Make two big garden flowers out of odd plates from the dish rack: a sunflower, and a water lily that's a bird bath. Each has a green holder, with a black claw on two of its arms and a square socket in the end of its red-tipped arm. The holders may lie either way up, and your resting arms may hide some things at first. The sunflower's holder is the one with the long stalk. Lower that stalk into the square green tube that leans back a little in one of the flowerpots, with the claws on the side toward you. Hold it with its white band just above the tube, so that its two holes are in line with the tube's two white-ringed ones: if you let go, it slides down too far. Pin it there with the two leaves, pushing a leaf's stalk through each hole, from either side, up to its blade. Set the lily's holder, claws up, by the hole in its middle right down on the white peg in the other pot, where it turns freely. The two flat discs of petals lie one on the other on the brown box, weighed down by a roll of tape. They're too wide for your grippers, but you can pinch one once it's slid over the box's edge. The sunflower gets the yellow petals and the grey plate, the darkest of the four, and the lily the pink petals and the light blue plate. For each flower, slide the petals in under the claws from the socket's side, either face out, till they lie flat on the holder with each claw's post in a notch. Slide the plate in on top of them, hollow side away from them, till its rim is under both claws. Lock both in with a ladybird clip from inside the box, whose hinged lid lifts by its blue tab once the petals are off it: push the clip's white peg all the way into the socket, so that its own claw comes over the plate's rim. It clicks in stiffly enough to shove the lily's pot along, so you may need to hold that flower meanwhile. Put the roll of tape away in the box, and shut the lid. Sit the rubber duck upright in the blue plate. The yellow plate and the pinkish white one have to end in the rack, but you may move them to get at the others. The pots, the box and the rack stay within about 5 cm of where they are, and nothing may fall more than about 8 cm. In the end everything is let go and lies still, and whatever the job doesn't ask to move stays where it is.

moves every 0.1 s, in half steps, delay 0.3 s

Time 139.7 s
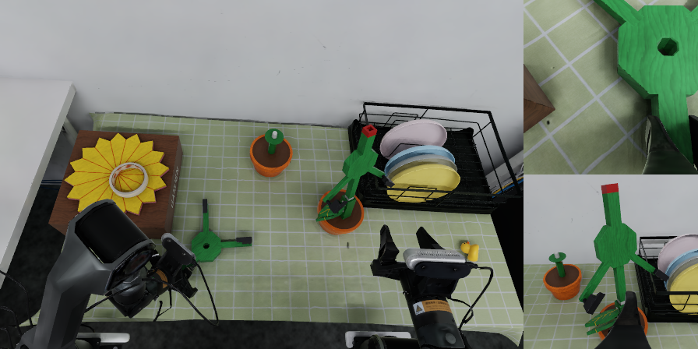C561 R575643304500527596600501499058 L471722302536583544577500436020

hold
hold
hold
hold
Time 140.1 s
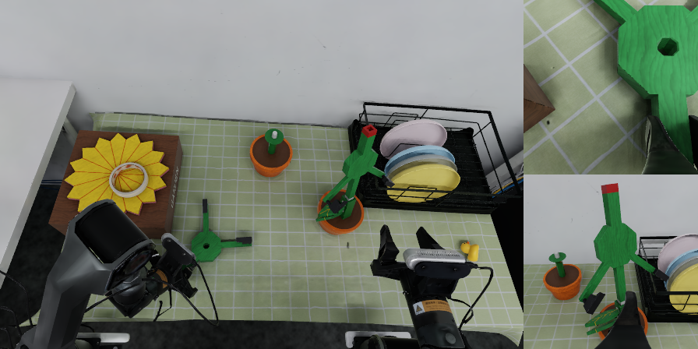C561 R575643304500527596600501499058 L471722302536583544577500436020

hold
L501454502
L503408505
L526402528
L542418551
L564438577499498502490
L581440600
L590428613505498495490
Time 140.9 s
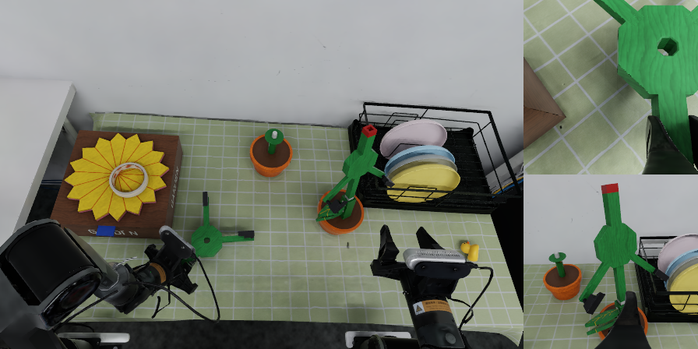C561 R575643304500527596600501499058 L474709304536583542577499436020

L591416618509498490490
L576422603501498496490
L560430586493498504490
L553430581494498507490
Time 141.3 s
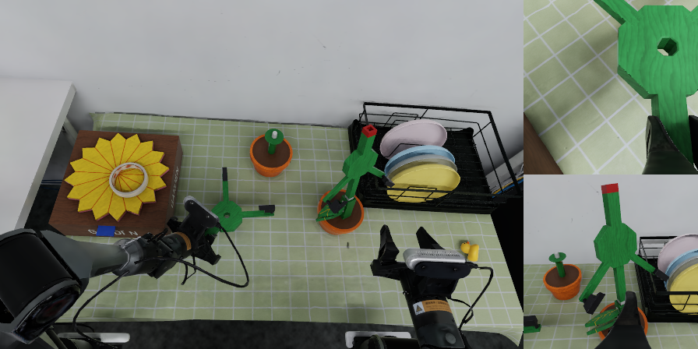C561 R575643304500527596600501499058 L488699321537582544577499437020

L552422584499498502490
L558412601504496499490
L563406612
L563418619502496499490
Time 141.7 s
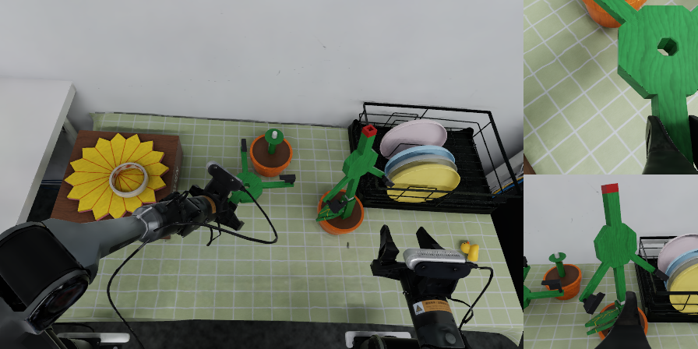C561 R575643304500527596600501499058 L498689335535584542578499437020

L559432618502496501490
L547452604
L538464591502496501490
L525486563
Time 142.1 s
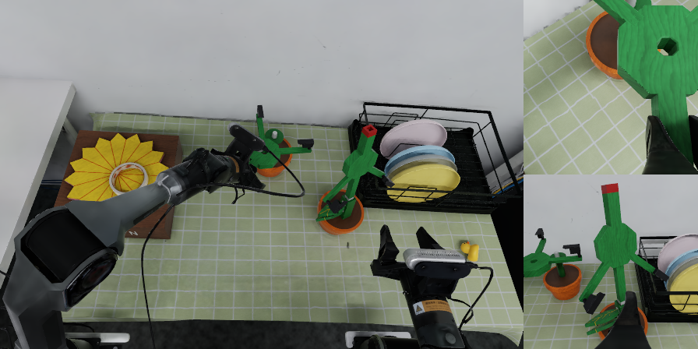C561 R575643304500527596600501499058 L509678355534583545580500439020

L516502540
L509502521
L507494514
L505482512
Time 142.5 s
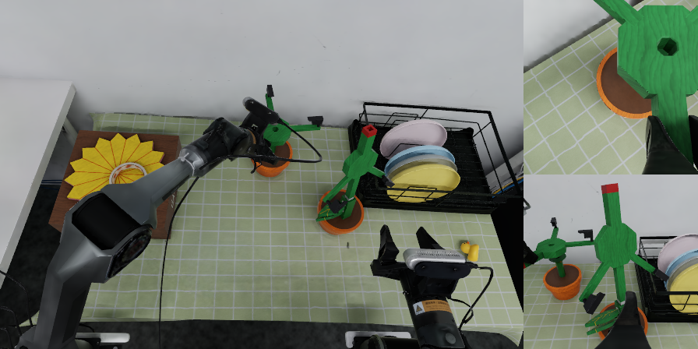C561 R575643304500527596600501499058 L514679366532584544581500441020

L505482512
L504482509
L504482509
L504482509
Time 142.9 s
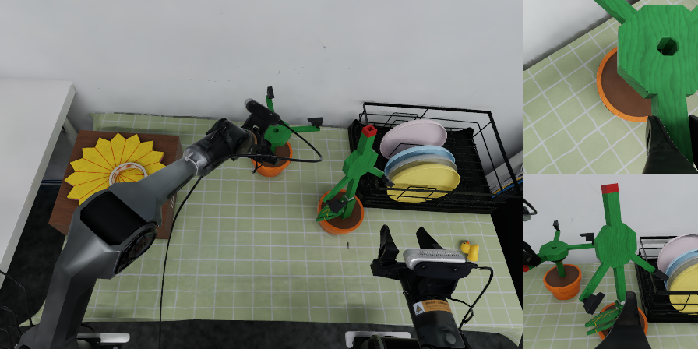C561 R575643304500527596600501499058 L514681367532584544581500441020

L504482509
L504482509
L502484507
L503484503
L504488501
L504490501
L504490501
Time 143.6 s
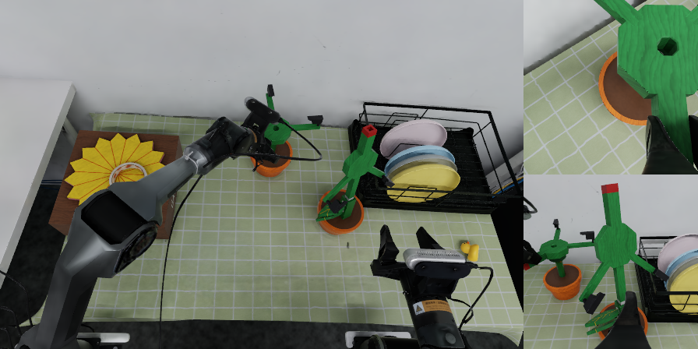C561 R575643304500527596600501499058 L514680368532583545581501441020

L502492499
L502496499
hold
hold
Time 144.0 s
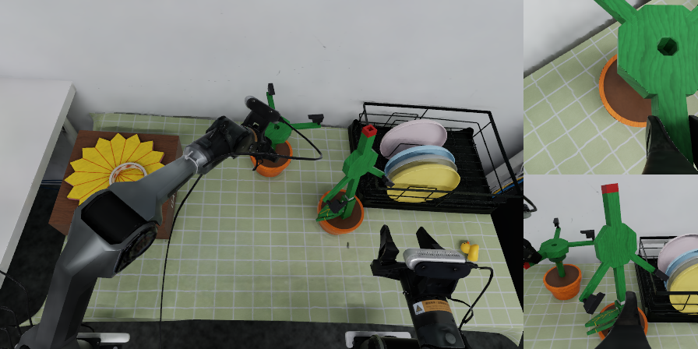C561 R575643304500527596600501499058 L514679369532583546581501441020

hold
L500500500
L500504500498498499490
L500506500
L500504500
L500504500
L498504499
L498506499
L498506499
L500506500
L501506498
L501504498
L499506498
L498506499
L498506499
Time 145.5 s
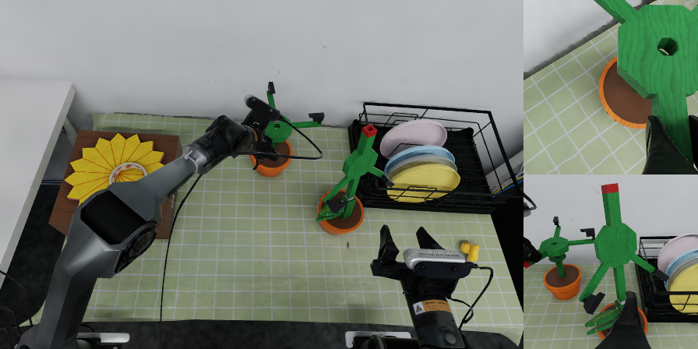C561 R575643304500527596600501499058 L515679369533583546581500441020

L498504499
hold
hold
hold
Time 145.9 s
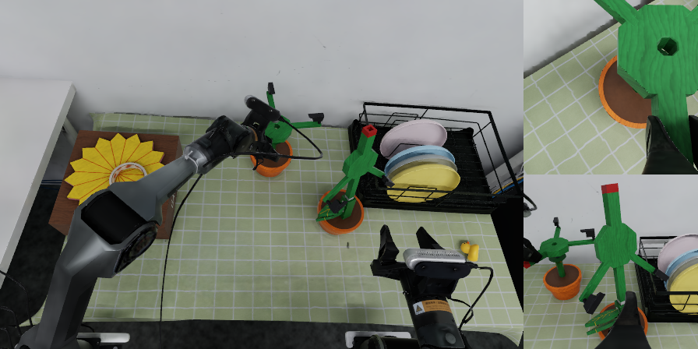C561 R575643304500527596600501499058 L515679369533583546581500441020

L500504500
L500508500500504500490
L500510500
L500512500
L498512501
L499512504
L499512504
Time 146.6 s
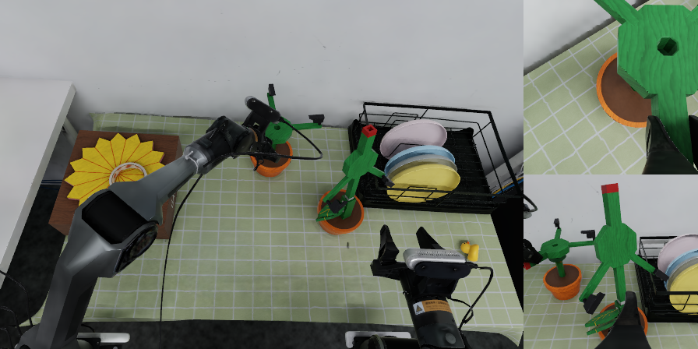C561 R575643304500527596600501499058 L515680368533583544581500441020

L498514506
L499520504
L497524503
L498524501
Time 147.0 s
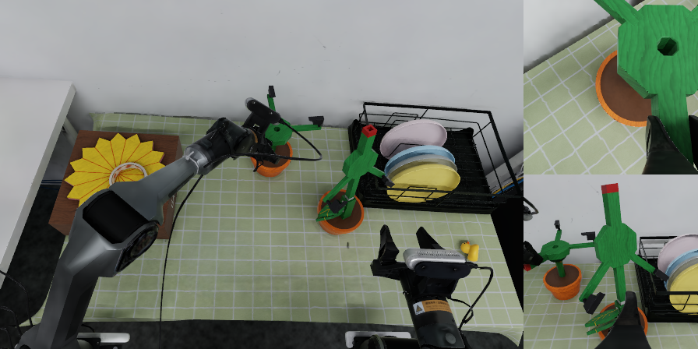C561 R575643304500527596600501499058 L515681368533583545580500441020

L496530501
L494534498
L494536498
L493534496
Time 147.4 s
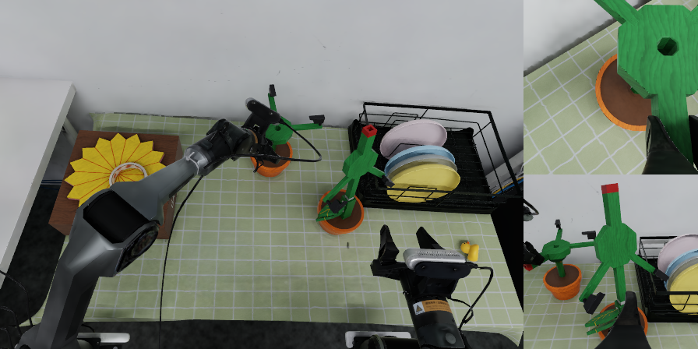C561 R575643304500527596600501499058 L516681369534582546580500441020

L491534495497500505490
L491534494495500505490
L491534494495500505490
L491534494495502505490
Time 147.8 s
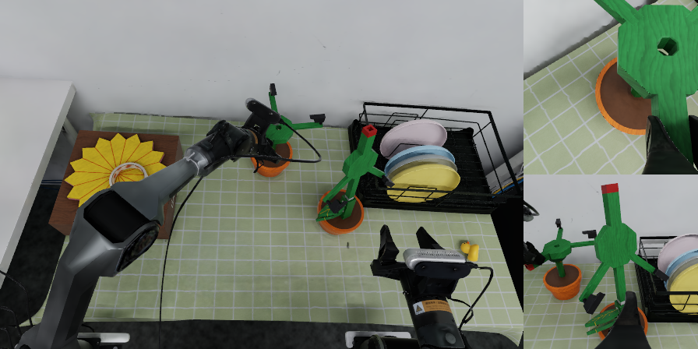C561 R575643304500527596600501499058 L516681369535581547580500441020

L500500500500500500490
L500500500
hold
hold
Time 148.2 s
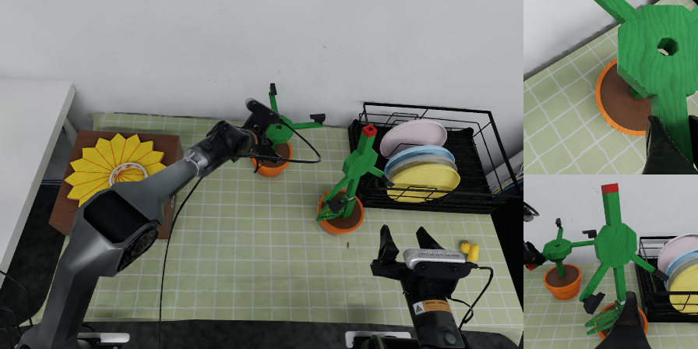C561 R575643304500527596600501499058 L516681370536581547580500440020

L500504500
L500508500
L500510500
L500514500
L500516500
L499518498
L500518500
L500518500
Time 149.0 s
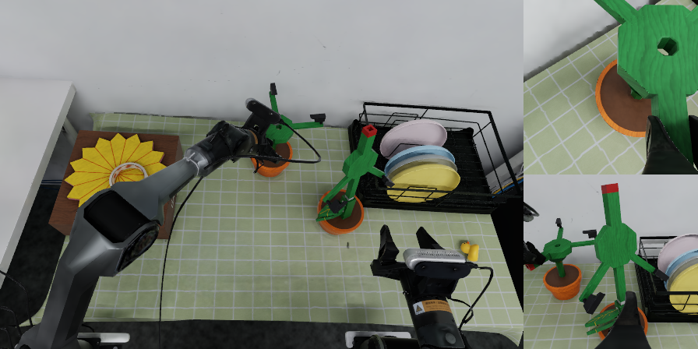C561 R575643304500527596600501499058 L516682370536580548580500440020

L499518498
L499520498
L499520498
L497522497
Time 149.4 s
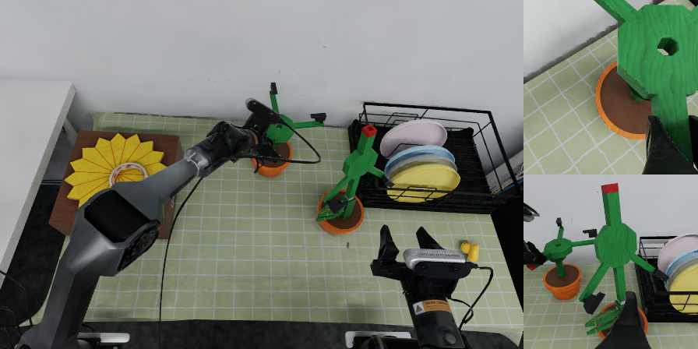C561 R575643304500527596600501499058 L516682370536580548580500440020

L497522495
L497520495
L495522495
L495522495
L496524493
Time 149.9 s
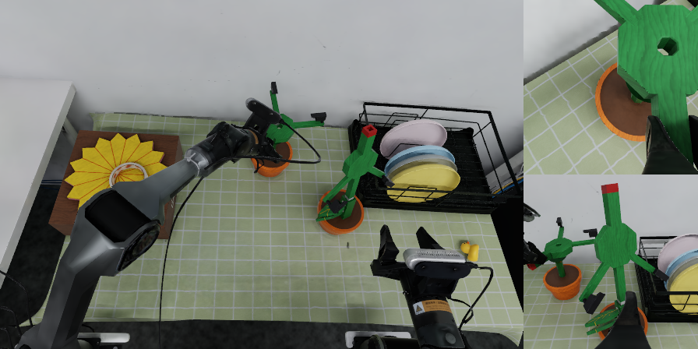C561 R575643304500527596600501499058 L517682371537579549580500440020

L494524492
L494524492
L492524492
L492526492495500503490
L492526492495500505490
L492526490495500505490
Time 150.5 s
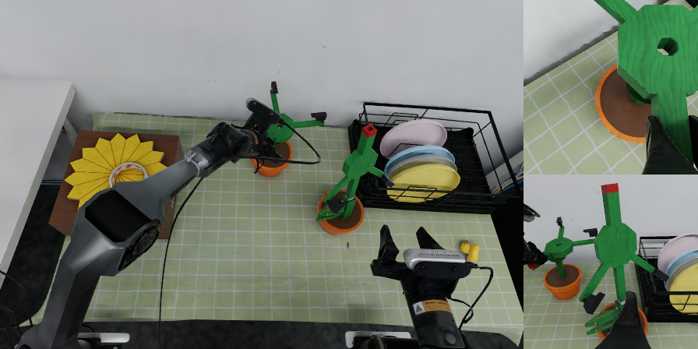C561 R575643304500527596600501499058 L517682371537579549580500440020

L492526490495500505490
L492526490495500505490
L493526488493500504490
L493526488493500504490
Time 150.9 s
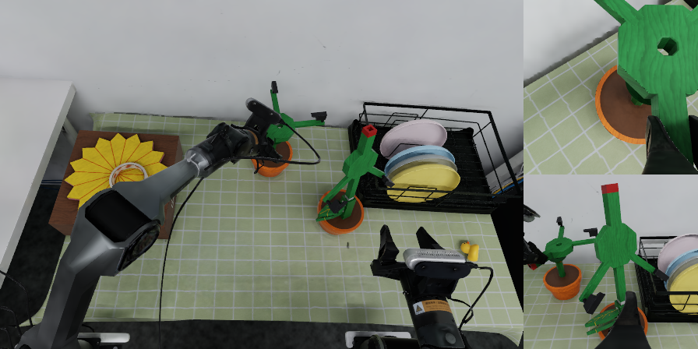C561 R575643304500527596600501499058 L517682371537578550580500440020

L492526485493500504490
L492526485493500504490
L490528483493500504490
L490528483492500506490
L488528482492500506490
L488528482492500506490
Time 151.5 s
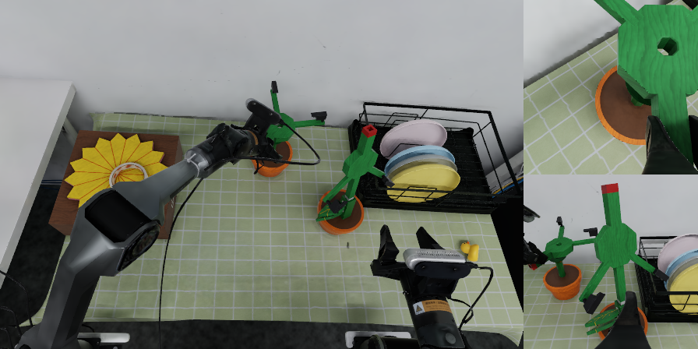C561 R575643304500527596600501499058 L517682371538578550580500440020

L486528484492500506490
L486528484492500506490
L486528484490500506490
L486528484490500508490
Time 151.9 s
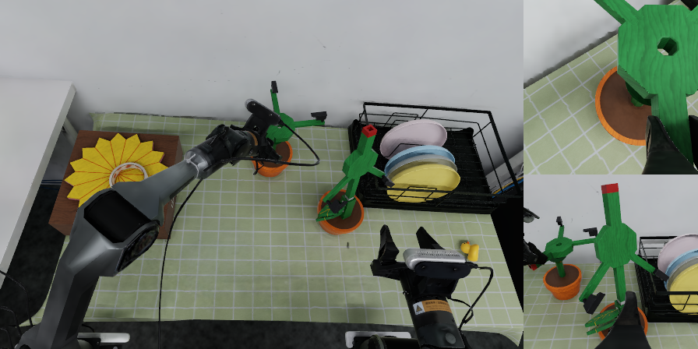C561 R575643304500527596600501499058 L517682371538577551580500440020

L485528486490500508490
L485530486490500508490
L500530500492500506490
L500528500492500506490
L499528498492500506490
L494528492492500506490
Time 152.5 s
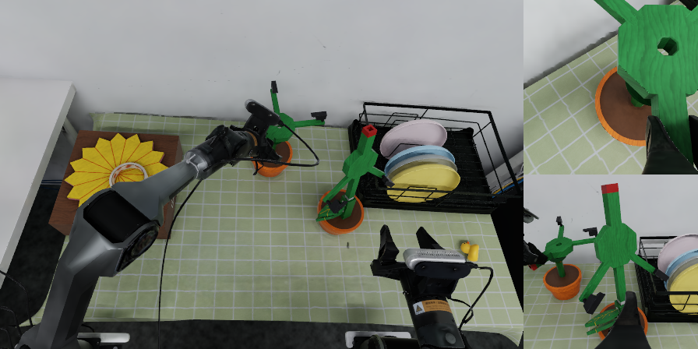C561 R575643304500527596600501499058 L517682371538577551580500440020

L490530489492500506490
L490530489492500506490
L489530487492500506490
L487532486492500506490
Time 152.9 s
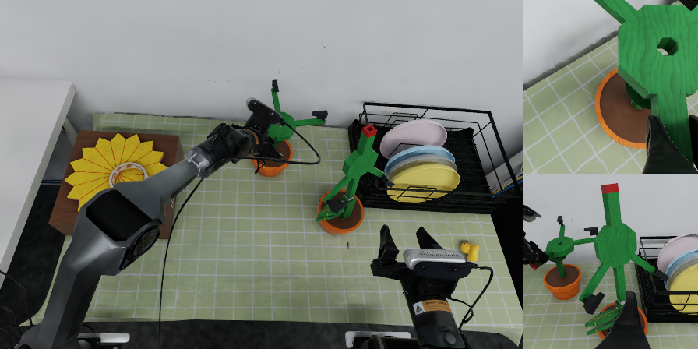C561 R575643304500527596600501499058 L518682372538577551580500440020

L487530486492500506490
L487532486492500506490
L487532486492500506490
L487532486492500506490
L487532486492500506490
L500500500500500500490
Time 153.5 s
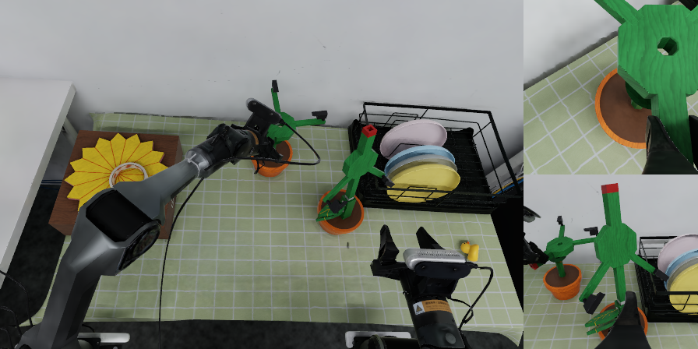C561 R575643304500527596600501499058 L517682372538577551580500440020

hold
L499504498
L497504497
L497504497
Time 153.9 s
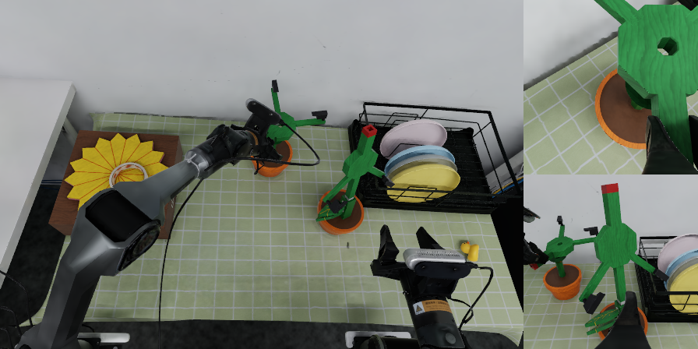C561 R575643304500527596600501499058 L517682372538577551580500440020

L499504498
L499504498
L499504498
L499504498
L499504498
hold
L499492498
L497482497
L492478492495500505490
L487472488492500508490
L485472488489500510490
L484474490489500510490
L489478495494500507490
L494484500
L498486506
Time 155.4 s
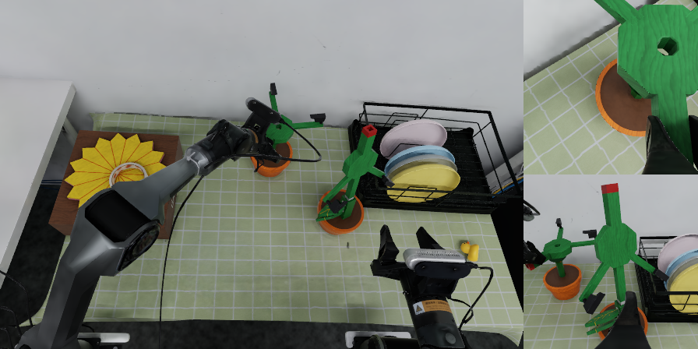C561 R575643304500527596600501499058 L515681369534582545580499441020

L506476508507502498490
L508464508509502496490
L508464508507502496490
L508464510508502494490
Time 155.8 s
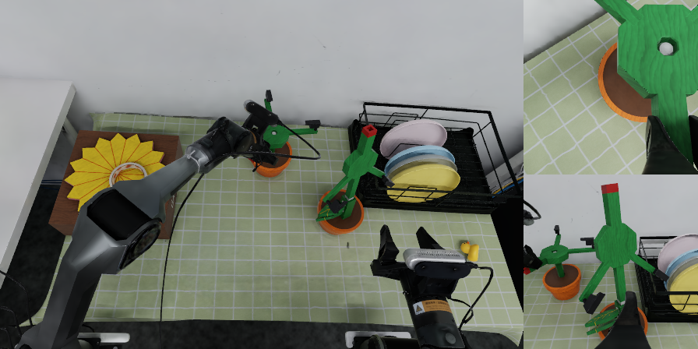C561 R575643304500527596600501499058 L513684368531586541581500441020

L508464508508502494490
L506466508507500496490
L506468508507500496490
L506470508507500496490
L508472508508500494490
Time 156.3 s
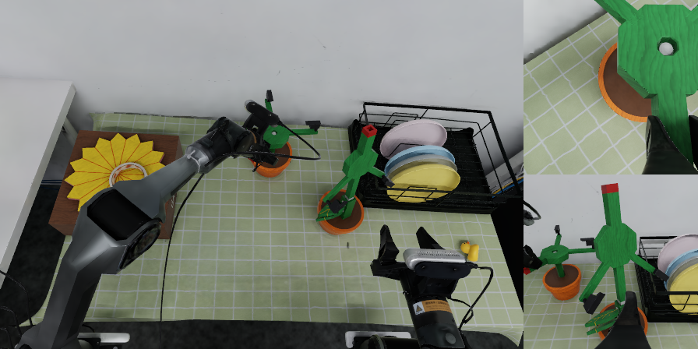C561 R575643304500527596600501499058 L513684368531586541580500440020

L506476508505500495490
L506484508505500497490
L505492505
L501498502
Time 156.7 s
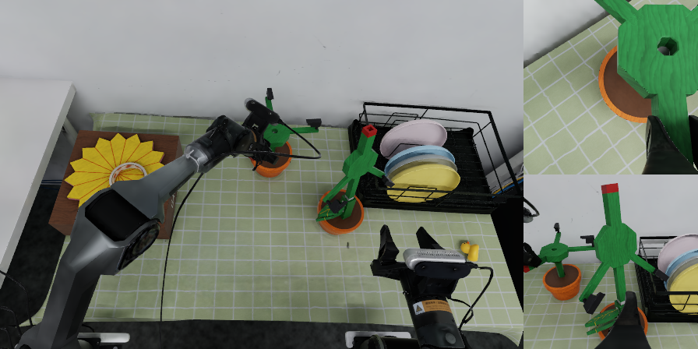C561 R575643304500527596600501499058 L514681368531585542580500440020

hold
hold
hold
L502502501
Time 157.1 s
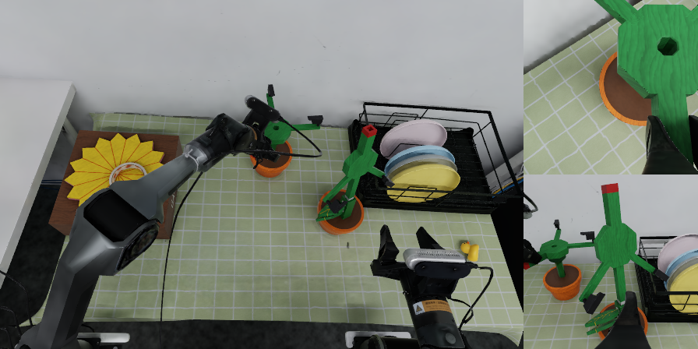C561 R575643304500527596600501499058 L514680369532584543580500440020

L501504498
L499504498501500498490
L499506498
L499508498
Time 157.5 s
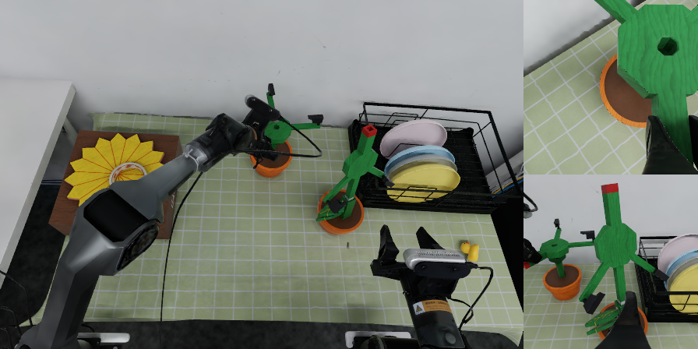C561 R575643304500527596600501499058 L514680369532584544580500440020

L501508498
L501508498
L501508498
L501510498
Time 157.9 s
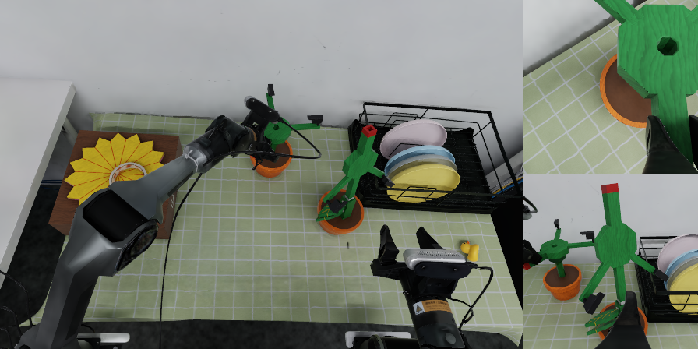C561 R575643304500527596600501499058 L514681369533583544580500440020

L501514498
L501520498
L501524496
L501528496500500500490
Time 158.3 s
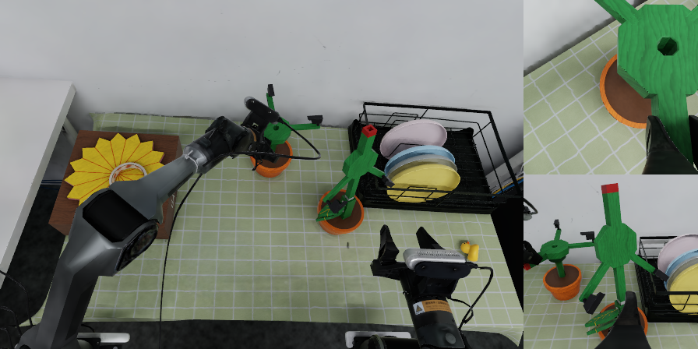C561 R575643304500527596600501499058 L514681369533583545580500440020

L500500500
L500500500500500500490
hold
L501504498
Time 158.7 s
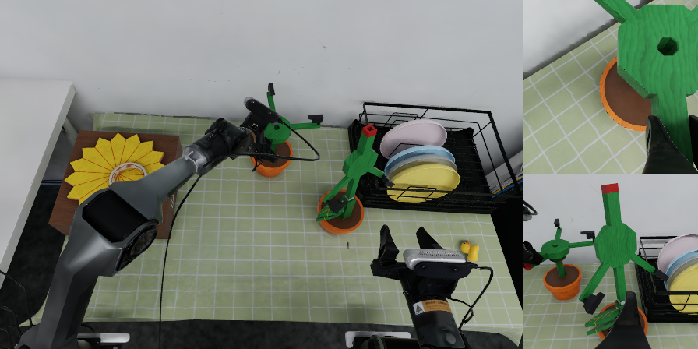C561 R575643304500527596600501499058 L515681370534582546580500440020

L501504498
L499502498
L499498498496500501490
L497498495
L498496493495500503490
L498496491
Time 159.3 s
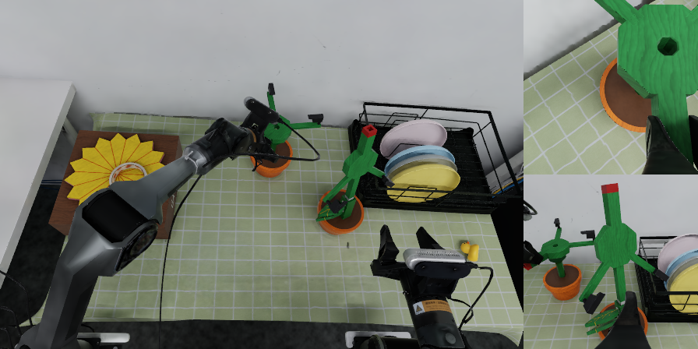C561 R575643304500527596600501499058 L514681370534582546580500440020

L499496489495500503490
L498496491
L497494495
L499494498
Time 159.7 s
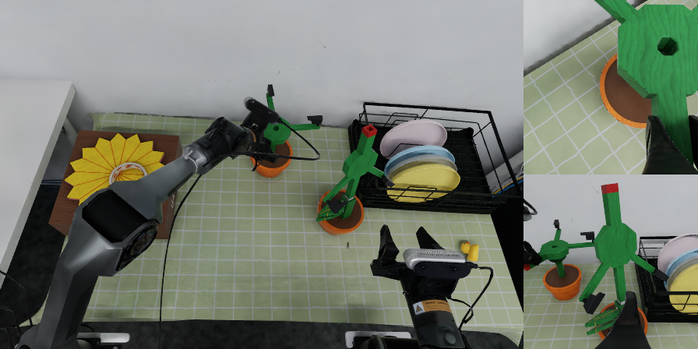C561 R575643304500527596600501499058 L514681369533583544580500440020

L499494498
L499494498
L499496498
L501496498
hold
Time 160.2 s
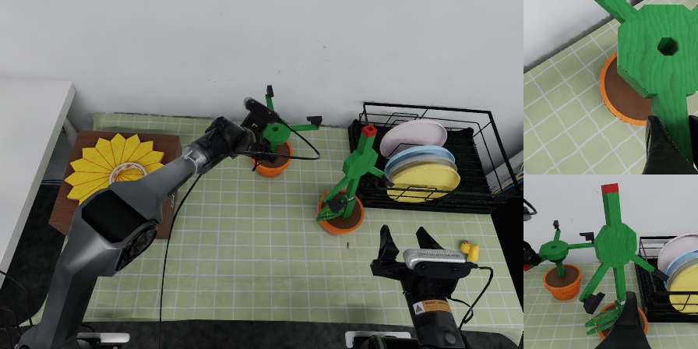C561 R575643304500527596600501499058 L514681368532584544580500441020

hold
hold
hold
hold
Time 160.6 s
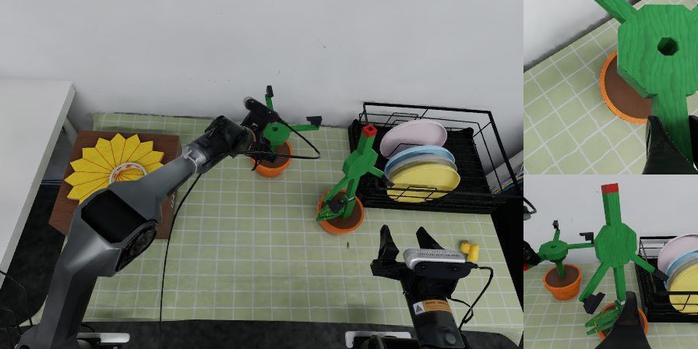C561 R575643304500527596600501499058 L513681368532584543581500441020

L502498501
L502498499
L502498499
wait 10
L501500502
L501502502
L501504502
L500510500
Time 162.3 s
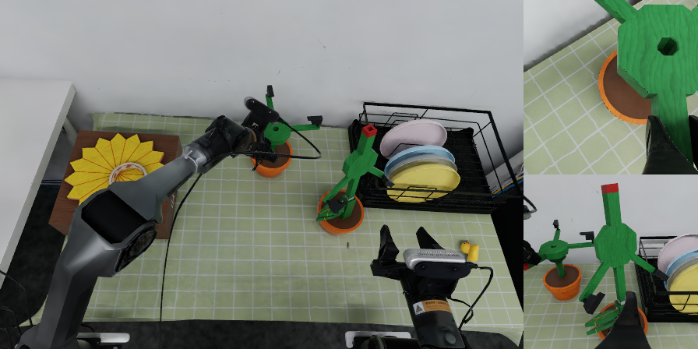C561 R575643304500527596600501499058 L514680368532584544581500441020

L500512500
L500514500
L500516500
L500518500
L500522500
L500528500
L498532499
L498536499
L498536499
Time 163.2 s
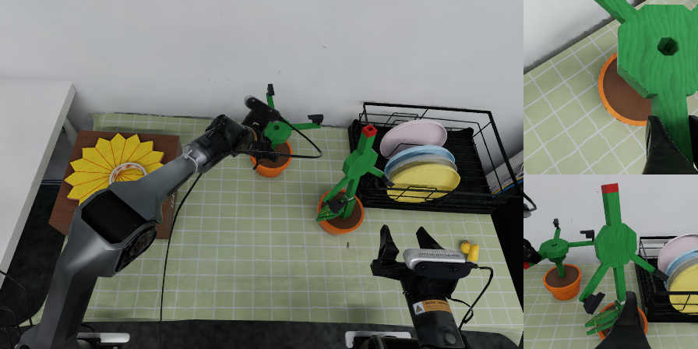C561 R575643304500527596600501499058 L514680368533584544581500441020

L500536500
L500530500
L498526499
L498524499
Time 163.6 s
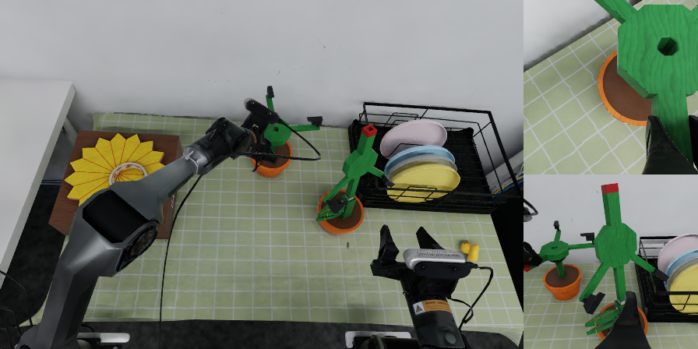C561 R575643304500527596600501499058 L514682368533584544581500441020

L498522499
L498520499
L498520499
L498518499
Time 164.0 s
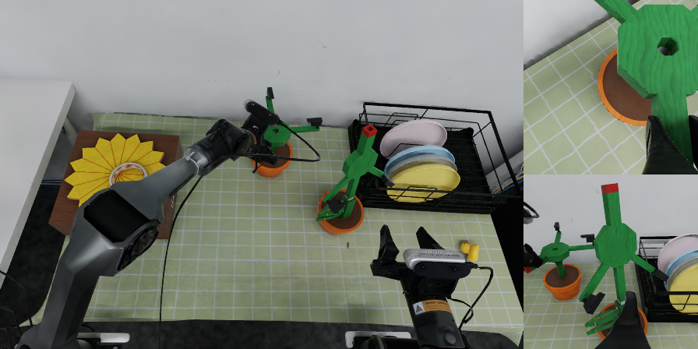C561 R575643304500527596600501499058 L514683368533584544581500441020

L500512500
L500506500
hold
hold
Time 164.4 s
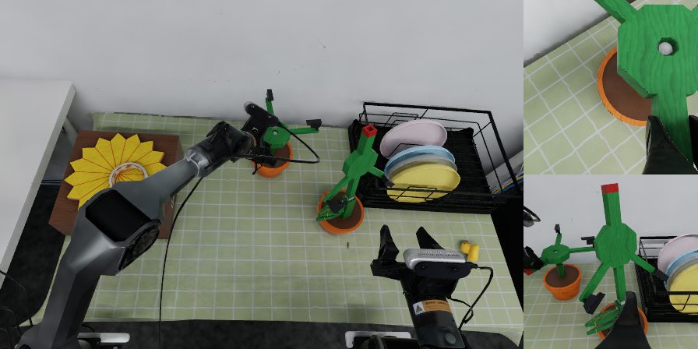C561 R575643304500527596600501499058 L514685368532584544581500441020

hold
R501498498 L500502500500500500514
L500500500500500500505
L500500500500500500519
L499502498499500502515
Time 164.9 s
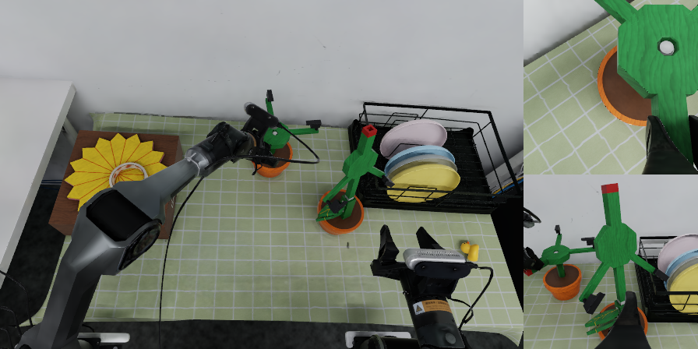C561 R575643304500527596600501499058 L514685368532584544581500441023

L483468479498500501510
L467434460
L434430451494486500500
L409438453489474501500
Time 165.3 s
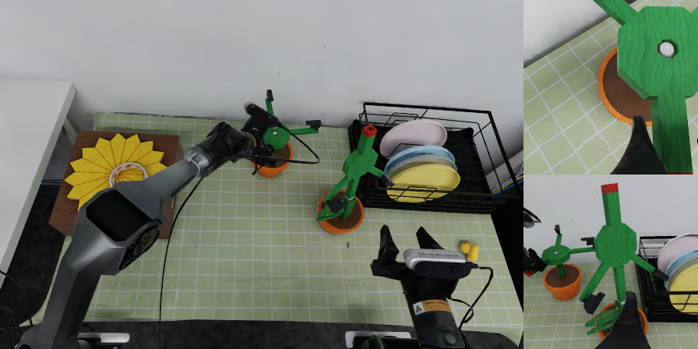C561 R575643304500528596600502499058 L514685368532584544581500441043

L382472460481456503500
L360498466476446504500
L349512470472438505496
L347514469472436505500
